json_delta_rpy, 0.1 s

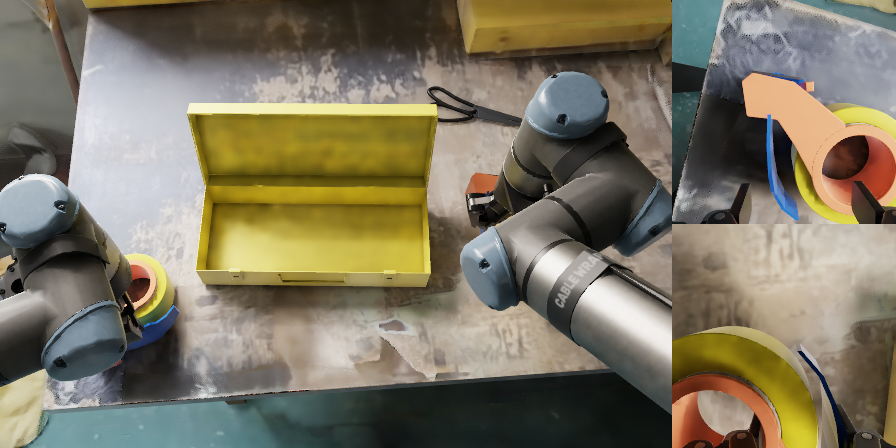R 439 -262 98, 0 0 -100, 10 100 0, 49. L 393 285 100, 0 1 -100, 97 23 1, 71. Camera 83 23 957, 42 -4 -91, -13 -99 -1

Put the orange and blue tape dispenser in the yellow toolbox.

{"right": {"position": {"x": 1.4, "y": 27.6, "z": 5.7}, "rotation": {"roll": 0.0, "pitch": 0.0, "yaw": 1.9}, "grip": 0.10}, "left": {"grip": 0.80}}
